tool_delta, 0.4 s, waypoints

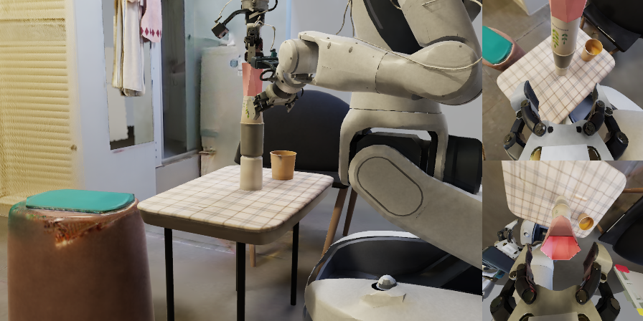R 34 -38 1257, -4 100 0, 11 0 99, 102. L 75 93 1142, -27 57 78, 92 -7 38, 108. Camera 343, 0 20 98, 100 -1 0

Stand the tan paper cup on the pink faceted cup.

R498501484499500501505 L500500500500500500499
